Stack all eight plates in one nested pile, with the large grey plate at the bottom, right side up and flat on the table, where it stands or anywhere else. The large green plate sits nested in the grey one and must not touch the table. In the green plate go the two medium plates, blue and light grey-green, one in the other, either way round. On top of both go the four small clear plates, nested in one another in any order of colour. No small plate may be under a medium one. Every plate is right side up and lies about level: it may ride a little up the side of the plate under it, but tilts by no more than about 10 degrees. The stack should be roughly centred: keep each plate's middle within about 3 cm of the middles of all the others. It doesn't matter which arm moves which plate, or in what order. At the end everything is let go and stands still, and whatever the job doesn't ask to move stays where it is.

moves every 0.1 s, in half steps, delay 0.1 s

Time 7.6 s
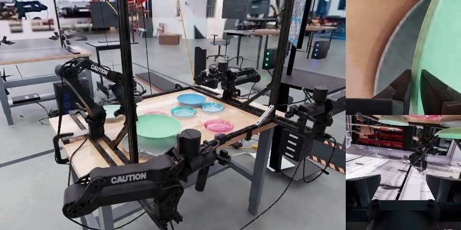C524 R539613622408505460540510409080 L457639529551580467570439462007

L484508457496522492494
L491506474498512496494
L495504489
hold
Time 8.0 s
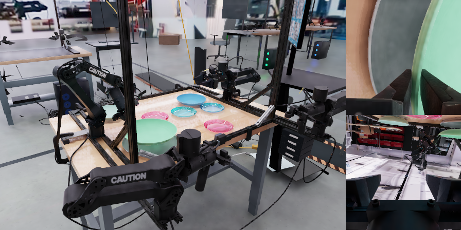C524 R539613622408505460540510409080 L454641521549576459561436454007

hold
hold
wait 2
L500512500
L502522501
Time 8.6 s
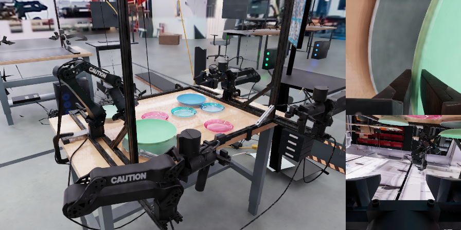C524 R539613622408505460540510409080 L454641521549576458561435454007

L502530501
L502530501
L502530501
L502522501
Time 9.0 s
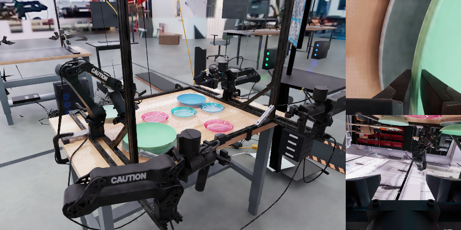C524 R539613622408505460540510409080 L454647521549576458561435454007

L501508498500502500514
L505498496498500499507
L500486500498500499512
L493478507500500500505
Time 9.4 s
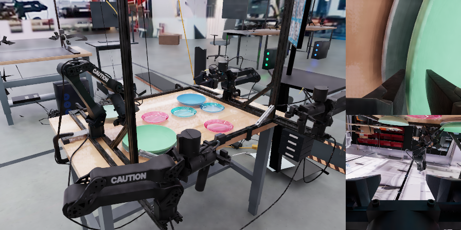C524 R539613622408505460540510409080 L455648521550576458560435454016

L487468515502500501513
L481466516502500501509
L482444514500500500511
L486426510500500500507
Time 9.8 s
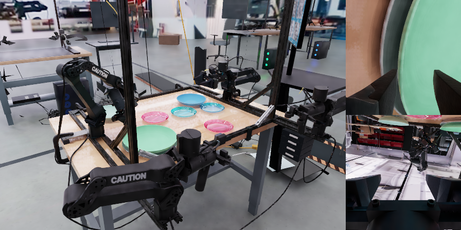C524 R539613622408505460540510409080 L452641524550576458561435455029

L505414531500496500500
L521412550500490500500
L516446539503492500500
L505484511
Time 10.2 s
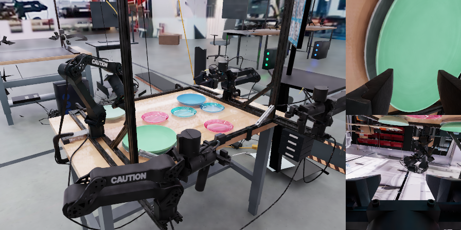C524 R539613622408505460540510409080 L453627529551575459561434456035

hold
hold
hold
hold
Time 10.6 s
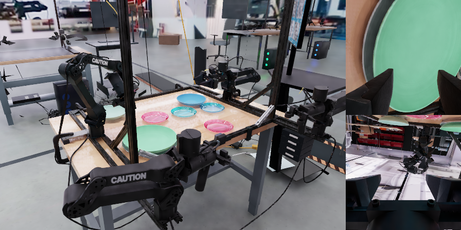C524 R539613622408505460540510409080 L454624531552575460562434457035

R501500498498498499500
R504502491495496494500
R508502481491492489500
R514502473486488482500
R519502470481486474500
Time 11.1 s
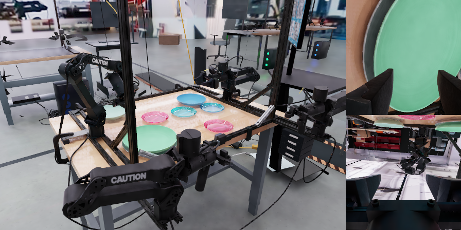C524 R540614619410508456544504410080 L454624531552576460562435457035

R525504461479482468500
R531504456478480462500
R538506454476480458500
R543506454477482454500
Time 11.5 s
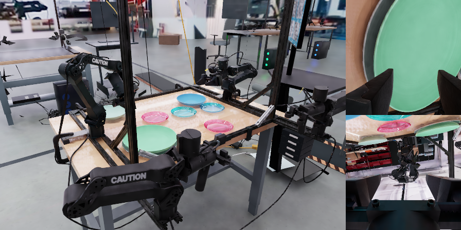C524 R546615612420521444552480417080 L454624531552576460562435457035

R548506453478484448500
R553506454481484444500
R557508457484486444500
R561508463487490442500
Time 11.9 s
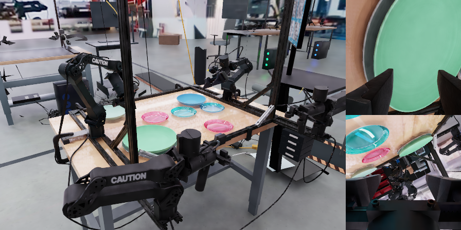C524 R556616603437538432548450428080 L454624531552576460562435457035

R564504465491492440500
R564504469493496441500
R563504477498498444500
R562504483501500447500
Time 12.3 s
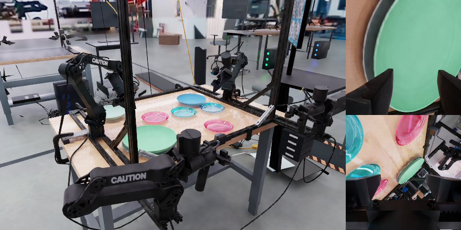C524 R569617596460556427526431433080 L454625531552576460562435457035

R557502486505502452500
R554502490507504456500
R548500495508504461500
R541500497507504466500
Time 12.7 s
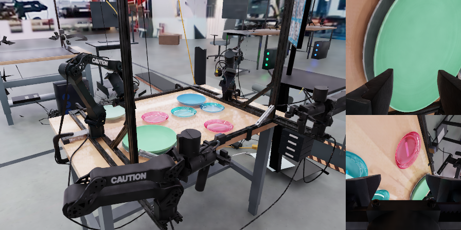C524 R580618594478568430502429430080 L454625531552576460562435457035

R534500497506504475500
R524498497506504482500
R513500499504502491500
R504498501
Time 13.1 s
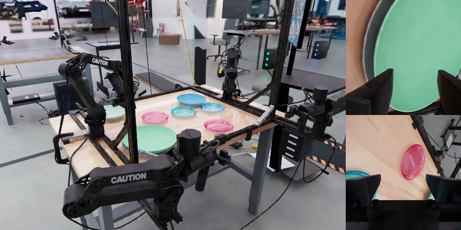C524 R586618594488574434488433427080 L454625531552576460562435457035

hold
hold
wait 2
L502500504
L507500515500496503500
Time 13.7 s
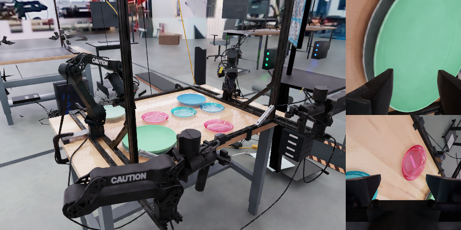C524 R586618594489574434488433426080 L454625531552576460562435457035

L516498533501490506500
L524498549503484510500
L532498565503480512500
L539498580503478512500
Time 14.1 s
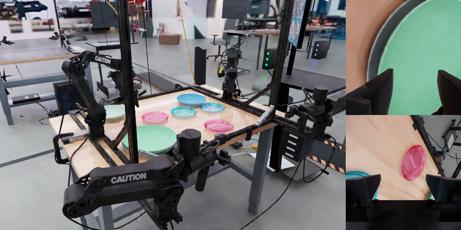C524 R586618594489574434488433426080 L458624538551579465569438461035

L547500593505472511500
L554504603506468512500
L563506611506462512500
L570508619507460510500
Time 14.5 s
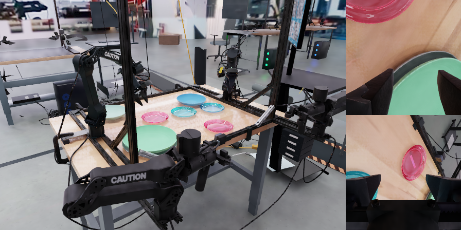C524 R586618594489574434488433426080 L467625557549584478580446474035

L574512627508456506500
L579514627508454503500
L580518629507452500500
L581522624507452497500
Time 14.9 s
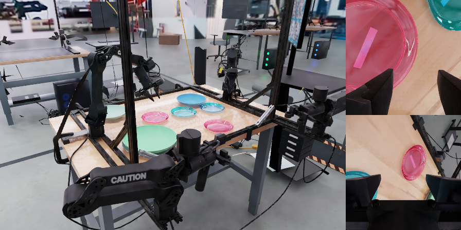C524 R586618594489574434488433426080 L482629582549587497587451498035

L582524620506452495500
L579524613504452491500
L575526605504454488500
L569528596503456485500
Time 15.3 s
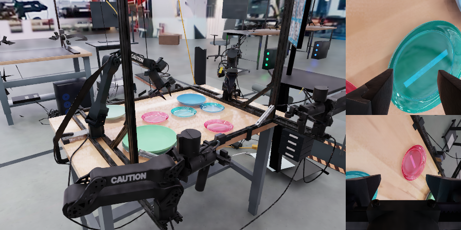C524 R586618594489574434488433426080 L498635606550585517582448524035

L563526584503460485500
L556522570503466485500
L547520558503472485500
L536520546504478488500
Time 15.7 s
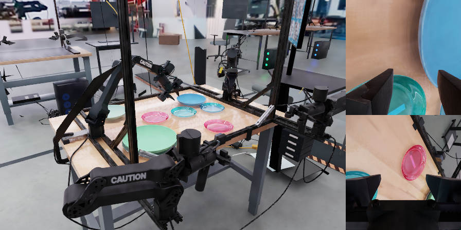C524 R586618594489574434488433426080 L510641621551580532568440543035

L526512533501482491500
L514506518501490496500
L505502506
hold
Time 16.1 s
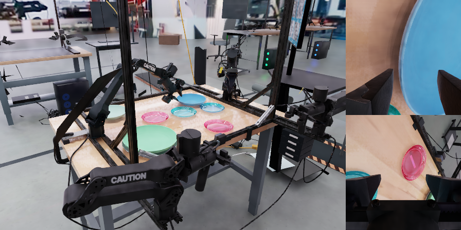C524 R586618594489574434488433426080 L514644627551577538560436549035

hold
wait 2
L503510502
L507522505
L509530504
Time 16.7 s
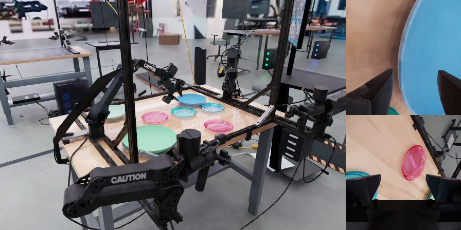C524 R586618594489574434488433426080 L515645627551577538560436548035

L508526506
L510524507
L511524508
L508516506500498500484
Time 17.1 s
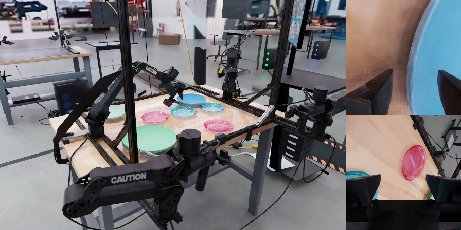C524 R586618594489574434488433426080 L516651629551577538560436548035

L504508501498500499484
L502502501500500500477
L502504501500500500486
L501502498500500500488
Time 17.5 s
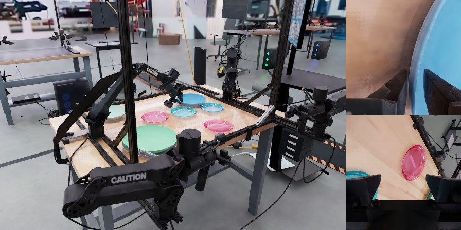C524 R586618594489574434488433426080 L517652629551577538560436549013

L500500500500500500495
L500490500
L500482500
L500446500
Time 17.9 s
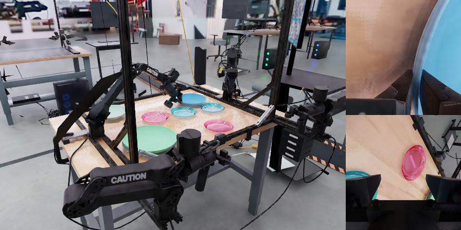C524 R586618594489574434488433426080 L517652629551577538560437549005

L500414500
L497404473501508498496
L495408445500514500496
L496450458500510500496
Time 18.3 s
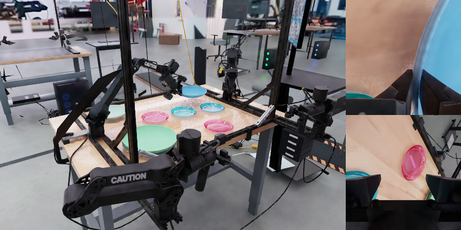C524 R586618594489574434488433426080 L517637627552577537561436547005

L501484481
hold
hold
hold
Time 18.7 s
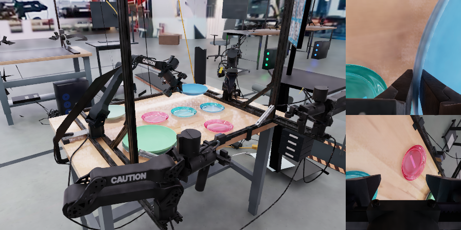C524 R586618594489574434488433426080 L517632623553577535563436545005

hold
L499496494500502500496
L495490479499508502496
L493482455499514504496
L487474432499520504496
